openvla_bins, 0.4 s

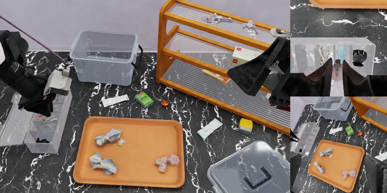R 202 -41 528, -42 -53 74, 82 12 56, 92. L -272 43 772, 50 56 65, -3 77 -64, 13. Camera 734, 0 -65 -76

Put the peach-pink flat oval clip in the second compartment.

128 128 128 128 128 128 255 122 131 130 127 130 126 19
